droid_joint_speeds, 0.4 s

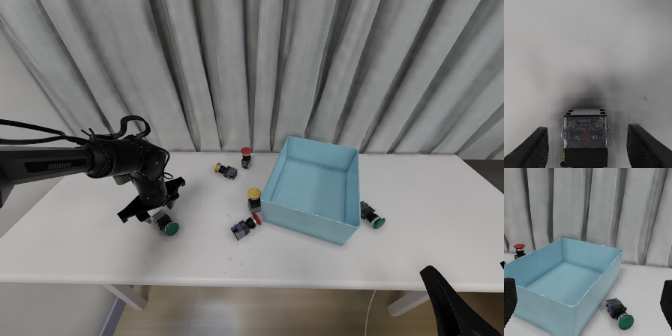R joints 5 -1 1 0 7 -3, 183 -278 231, 100 10 -2, 10 -99 3, 101. L joints -15 122 -82 16 53 -75, 414 241 44, 13 21 -97, 76 -65 -4, 54. Camera 88 -8 486, 75 0 -66, -1 -100 0

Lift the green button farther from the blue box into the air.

[0.00, 0.00, 0.00, 0.00, 0.00, 0.00, 0.00, -0.01, 0.05, 0.06, 0.03, -0.10, -0.05, 0.47]
